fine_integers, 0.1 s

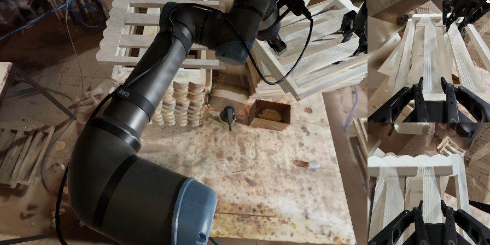R 724 -303 296, 13 -26 -96, -89 -45 0, 50. L 718 -57 297, 25 -52 -81, -90 -44 0, 50. Camera 194 203 829, 40 4 -91, 5 -100 -2
72363,-30327,29585,25186,-15580,3767,5023,71794,-5672,29740,23066,-14376,7350,5042

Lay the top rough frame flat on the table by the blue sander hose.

70724,-30176,29768,25118,-15679,3761,1055,70358,-5537,29928,23054,-14401,7382,1017
